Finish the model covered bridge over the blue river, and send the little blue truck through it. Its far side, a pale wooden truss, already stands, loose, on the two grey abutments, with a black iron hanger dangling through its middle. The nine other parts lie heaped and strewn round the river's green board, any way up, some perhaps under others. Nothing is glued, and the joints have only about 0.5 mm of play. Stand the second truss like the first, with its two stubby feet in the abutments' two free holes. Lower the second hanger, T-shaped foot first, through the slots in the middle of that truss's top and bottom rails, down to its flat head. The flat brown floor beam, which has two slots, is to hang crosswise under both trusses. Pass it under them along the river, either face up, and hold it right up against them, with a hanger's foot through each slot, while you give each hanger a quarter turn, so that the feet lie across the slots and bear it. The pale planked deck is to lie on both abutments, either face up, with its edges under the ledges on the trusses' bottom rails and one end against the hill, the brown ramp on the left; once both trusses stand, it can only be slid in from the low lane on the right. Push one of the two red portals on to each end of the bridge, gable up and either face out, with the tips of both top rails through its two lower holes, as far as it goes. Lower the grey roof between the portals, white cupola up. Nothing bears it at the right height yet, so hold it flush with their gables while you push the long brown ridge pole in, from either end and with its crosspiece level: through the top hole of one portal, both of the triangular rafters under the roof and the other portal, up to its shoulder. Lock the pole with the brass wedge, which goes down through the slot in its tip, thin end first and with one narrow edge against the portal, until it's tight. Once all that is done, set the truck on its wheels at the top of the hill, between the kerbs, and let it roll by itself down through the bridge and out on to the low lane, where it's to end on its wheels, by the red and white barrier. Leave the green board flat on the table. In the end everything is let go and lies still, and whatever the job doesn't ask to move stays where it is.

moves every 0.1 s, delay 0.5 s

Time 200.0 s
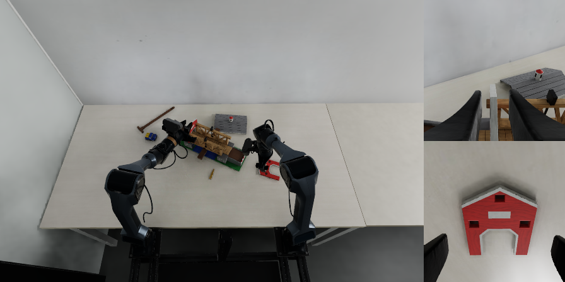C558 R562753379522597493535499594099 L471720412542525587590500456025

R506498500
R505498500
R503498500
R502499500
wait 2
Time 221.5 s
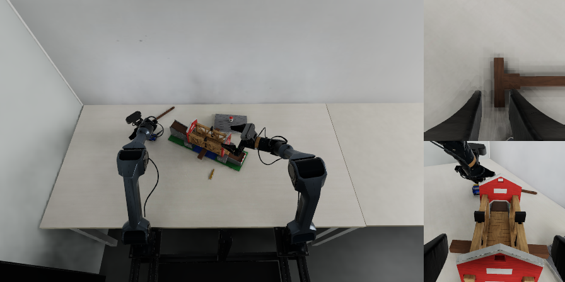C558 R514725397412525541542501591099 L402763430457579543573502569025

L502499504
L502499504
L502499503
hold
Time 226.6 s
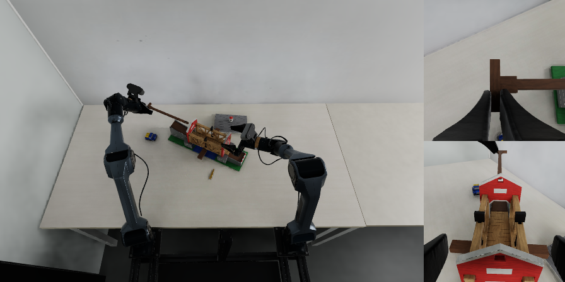C558 R514725397412525541542501591099 L416728441526580555590501456009

R500489502500501500460
R502486513502503500460
R504484524504506501473
R506484535506508501486
R509485542507510502500
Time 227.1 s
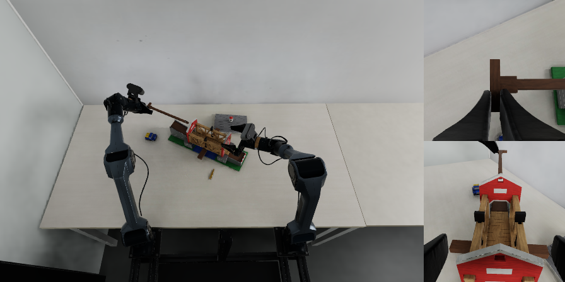C558 R514725397412525541542501591092 L416728441526580555590501457009

R509489540506510501500
R511490541506511501500
R512490542506511501500
R513490545506512502500
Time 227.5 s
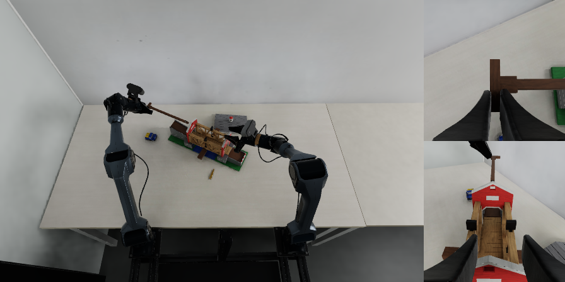C558 R515720401414524545546498589040 L416728441526580555590501457009

R511493534504509501500
R512501534503510501500
R514506537502511501500
R516510542501512501500
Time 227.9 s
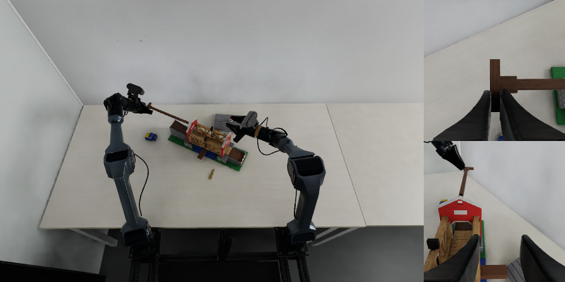C558 R517716414419519556556494583038 L416728441526580555590501457009

R512508531501509501500
R509519522498506500500
R506530516496505500500
R506539516494505499500
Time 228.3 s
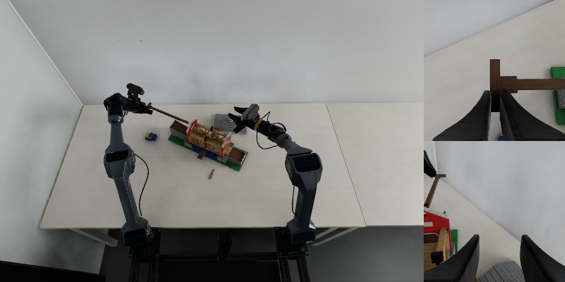C558 R521714426426515565565491575038 L416728441526580555590501457009

R505542513493504499500
R503538509494503499500
R501532506495502499500
R499520504497501499500
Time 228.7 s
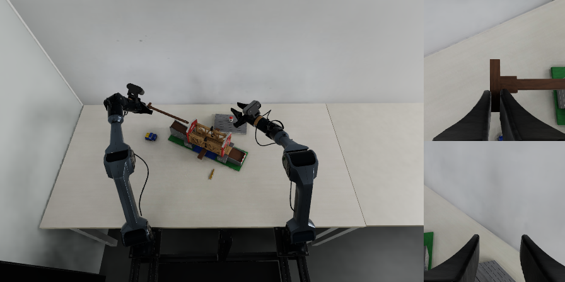C558 R524719435432515572572493569038 L416728441526580555590501457009

R498516504498500499500
R497514504499500499500
R497514503499500500500
R497513503498500500500
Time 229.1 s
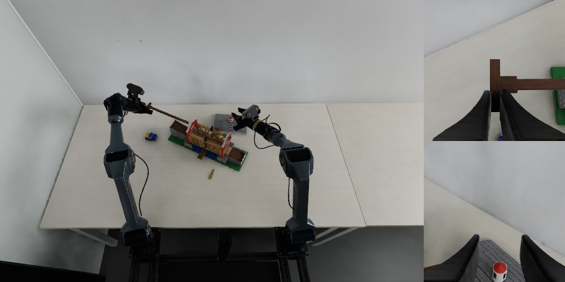C558 R526732438436522574575498566038 L416728441526580555590501457009

R496510503
R494508504
R493508504
R493509505
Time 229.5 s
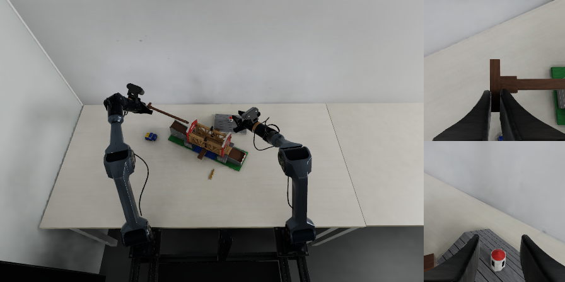C558 R527738439437525574576500565038 L416728441526580555590501457009

R493508504
R494505503
R494502502
R495501502
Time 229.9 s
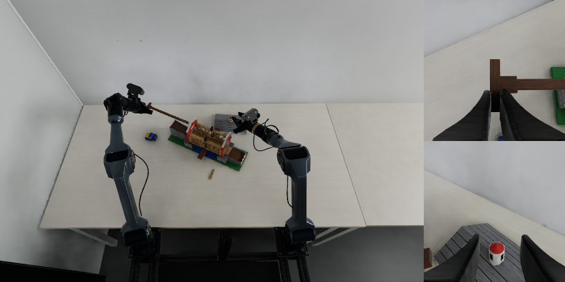C558 R527741439438526574577501564038 L416728441526580555590501457009

R495501501
R495501501
R496501501
R497500501
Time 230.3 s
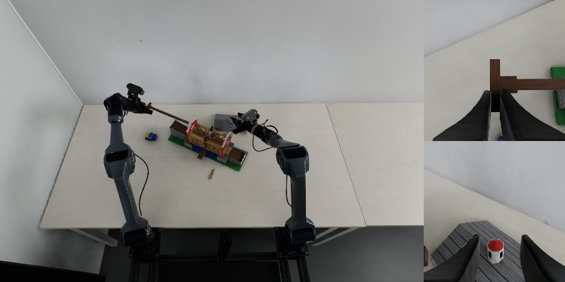C558 R527743440438526574577502564038 L416728441526580555590501457009

hold
hold
hold
hold
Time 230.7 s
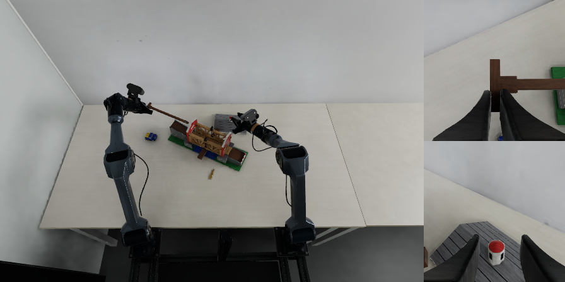C558 R527743440438526574577501564038 L416728441526580555590501457009

hold
R497508505
R494514509500501499500
R495514508
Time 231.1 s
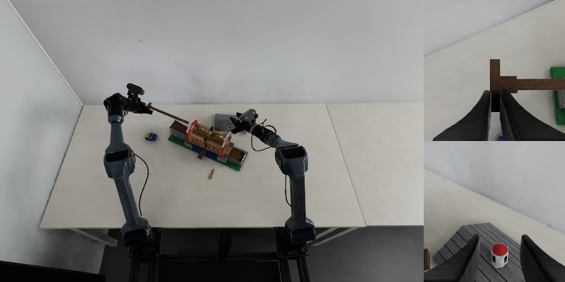C558 R525743440437526573576501565038 L416728441526580555590501457009

R494513507
R494510507
R495509507
R496508505
R497507505
R497505504
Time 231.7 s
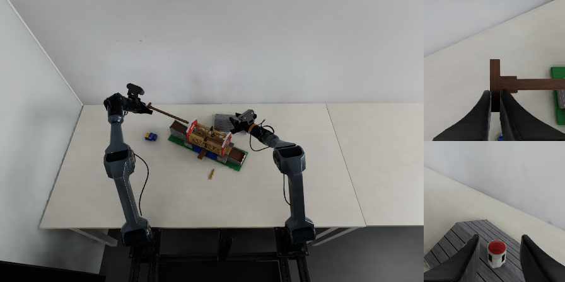C558 R524748443438527574577500564038 L416728441526580555590501457009

R497505504
R497505504
R497505503
R498503502
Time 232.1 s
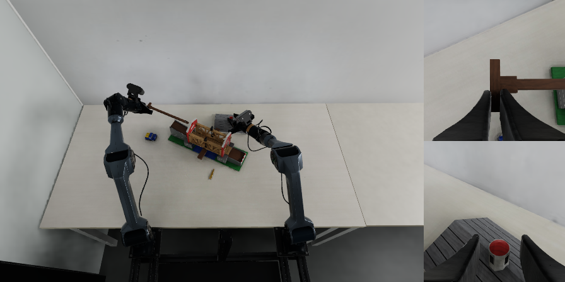C558 R522751445438527574577500564038 L416728441526580555590501457009

hold
hold
hold
hold
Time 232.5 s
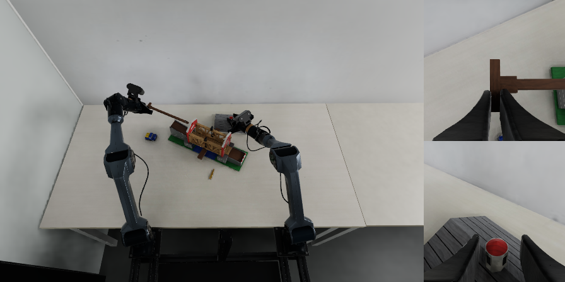C558 R522753446438527574577500564038 L416728441526580555590501457009

hold
hold
R500499500500500500462
R500499500500500500462
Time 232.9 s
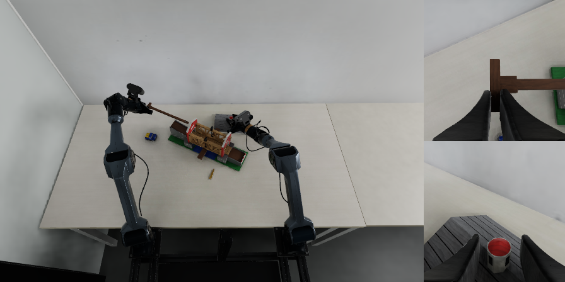C558 R521754446438527574577500564038 L416728441526580555590501457009

R500499500500500500478
R500500500500500500481
R500500500500500500481
R500500500500500500481
hold
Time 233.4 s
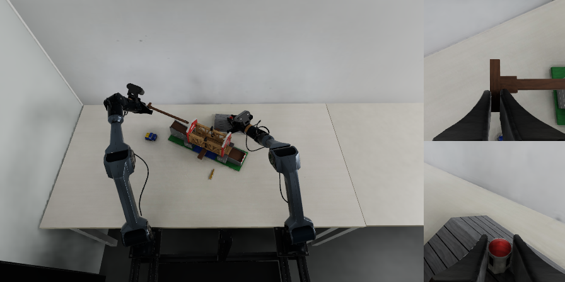C558 R521754446438527574577500564023 L416728441526580555590501457009

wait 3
R501494503
R502489507
R502483510
R501479511
R496470510503500501490
R490462509505501502490
R480449504509503504490
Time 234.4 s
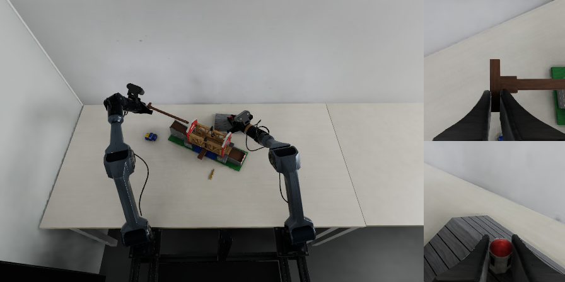C558 R521753447438527574577500564020 L416728441526579555590501457009

R472438500512504506490
R465430492514506507490
R464430486514508507490
R469438480511511506490
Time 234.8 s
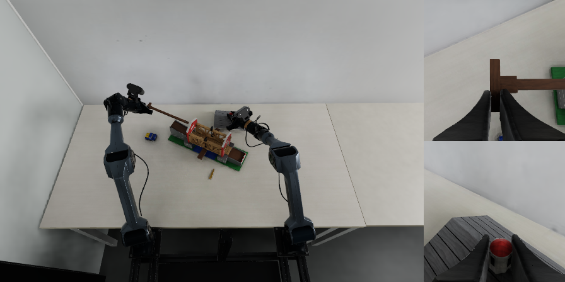C558 R520749450439527574577500564020 L416728441526579555590501457009

R474445477509512506490
R480455473505513504490
R484461470502513503490
R488470466499512501490
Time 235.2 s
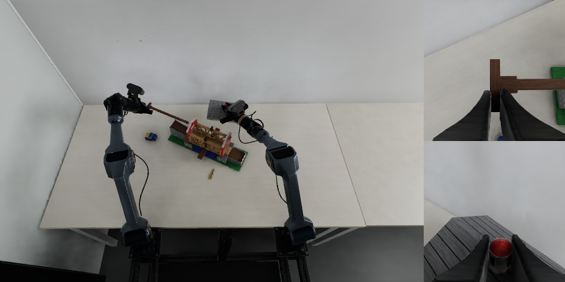C558 R513734451441517579580497560020 L416728441526579555590501457009

R490476463497512501490
R495485474498508500490
R496492473495507499490
R496496468493506498490
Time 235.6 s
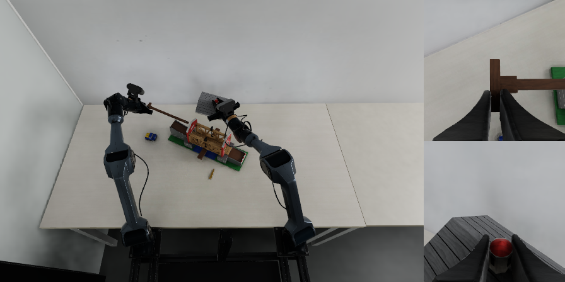C558 R501716443450505587587497550020 L416728441526579555590501457009

R497497472494505498490
R495502468493503498490
R494506466492502497490
R497507470492502497490
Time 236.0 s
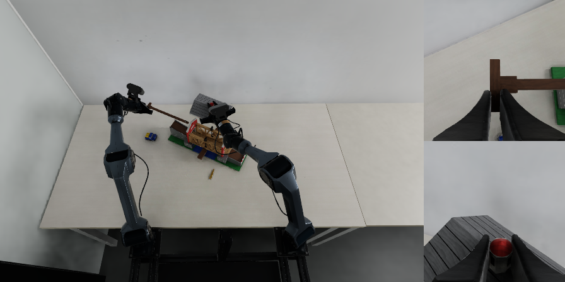C558 R496709432461508592592499539020 L416728441526579555590501457009

R498509475494502498490
R498511479495501498490
R500511482496501498490
R502509490
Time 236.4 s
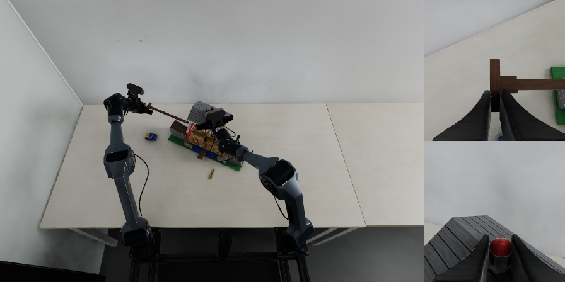C558 R494709421467517593594501534020 L416728441526579555590501457009

R503507496
R504505499
R504505500
R504507501
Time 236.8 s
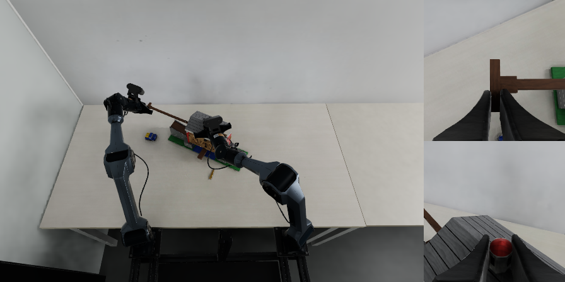C558 R492714412468527591594501533020 L416728441526579555590501457009

R503508501
R503508501
R503507501
R503504501
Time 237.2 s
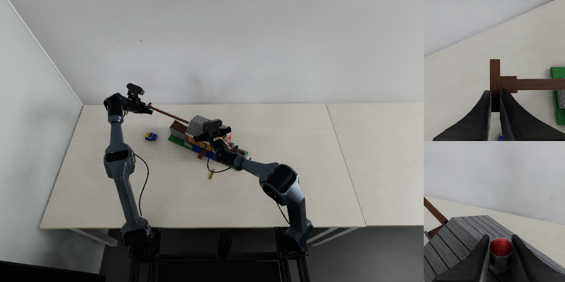C558 R492717410468529590595502532020 L416728441526579555590501457009

R503501501
R503499501
R502499501
R502499501
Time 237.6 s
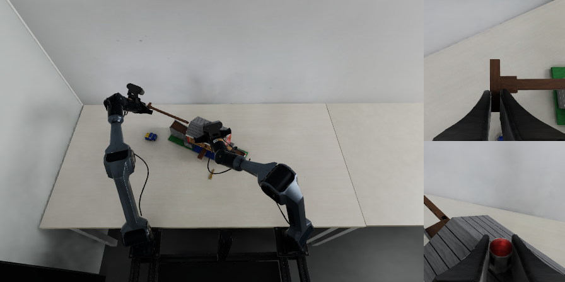C558 R492720410469529590595502532020 L416728441526579555590501457009

R503499501
R502499501
hold
hold
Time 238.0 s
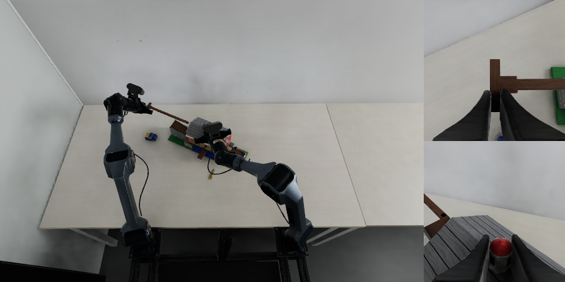C558 R492721410469529590595502532020 L416728441526579555590501457009

hold
hold
R500502500
R500503500
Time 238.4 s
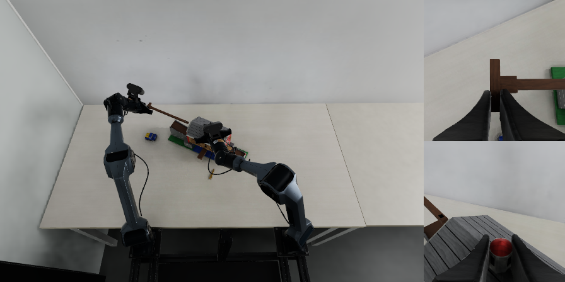C558 R493721410469528591595501532020 L416728441526579555590501457009

R500504500
R500503500
R500503501
R500502500
R500503500
R500503500
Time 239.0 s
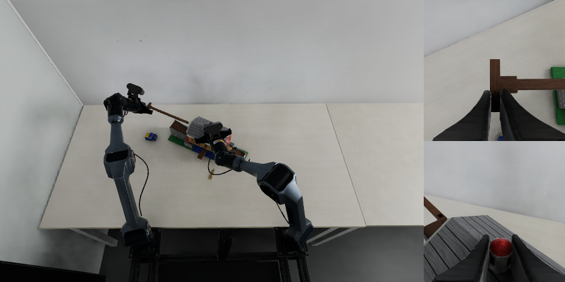C558 R493721410469527591595500532020 L416728441526579555590501457009

hold
hold
hold
hold
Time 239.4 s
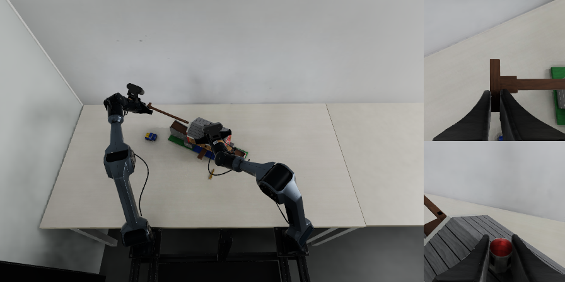C558 R493722410469527591595500532020 L416728441526579555590501457009

L502499500
L503498500
L504498500
L504497499
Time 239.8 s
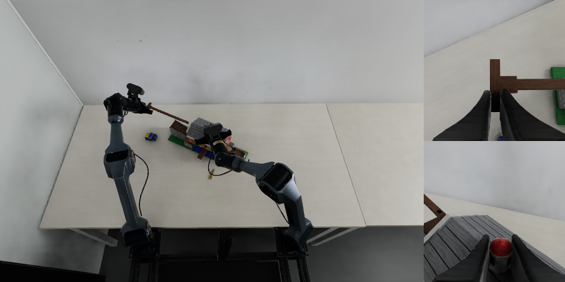C558 R493723410469527591595500532020 L416728441526579555590501457009

L504498499
L503500500
L502501500
hold
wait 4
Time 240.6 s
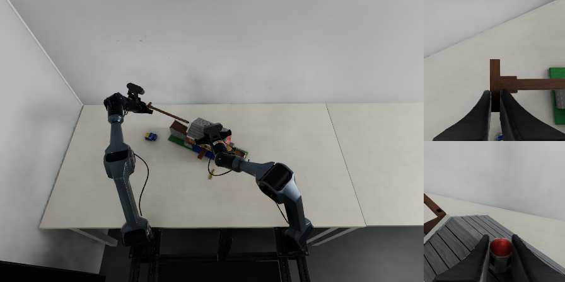C558 R493723410469527591595500532020 L416727441526579555590501456009

hold
hold
L499501501500501500508
L498502501
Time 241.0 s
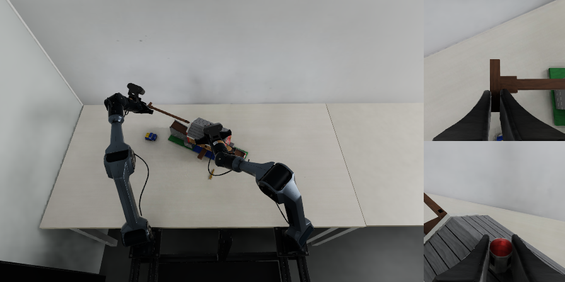C558 R493723410469527591595500532020 L417727441526579555590501457009

L501502500
L504503499
L505504498
L506502498
L506499498
L506499498
